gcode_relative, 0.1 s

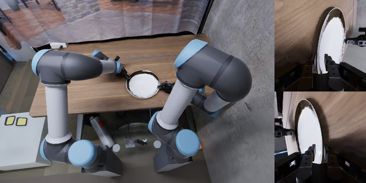R 431 -214 29, 40 73 -55, -26 -48 -84, 20. L 557 24 27, -40 -74 -54, -25 -48 84, 20. Camera -139 -5 957, 52 -3 -86, -9 -100 -2

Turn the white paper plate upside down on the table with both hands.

T1 G91 G1 X0.0 Y0.0 Z0.0 A0.0 B0.0 C0.0 S17.7
T2 G91 G1 X-0.1 Y0.2 Z0.5 A0.0 B0.0 C0.0 S18.3
